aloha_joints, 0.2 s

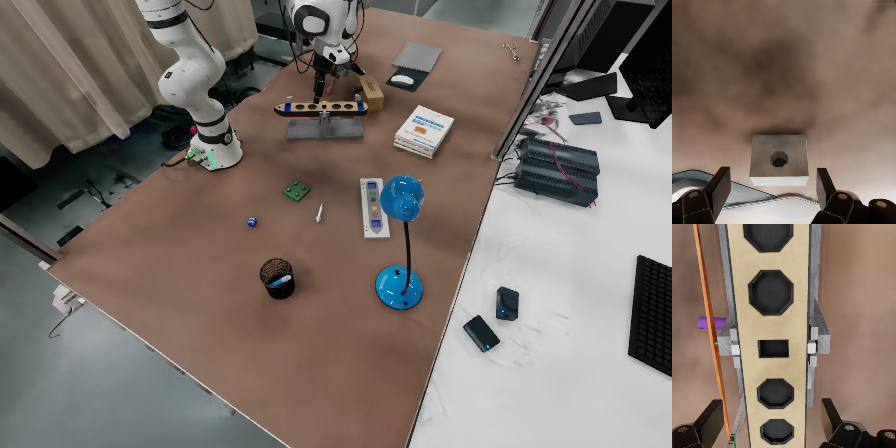R joints 7 -6 42 -139 9 120 13, 248 -201 167, -21 -13 -97, 52 -86 0, 78. L joints -36 21 -35 -142 49 111 11, 217 277 43, 37 62 -69, -85 53 2, 71. Camera 856 -1152 849, -28 52 -81, 88 47 -1
[-0.620, 0.361, -0.613, -2.479, 0.855, 1.944, 0.195, 0.80, 0.130, -0.113, 0.729, -2.422, 0.164, 2.097, 0.221, 0.89]

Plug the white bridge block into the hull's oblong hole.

[-0.604, 0.377, -0.586, -2.516, 0.904, 2.009, 0.144, 0.79, 0.130, -0.113, 0.729, -2.422, 0.164, 2.098, 0.221, 0.88]
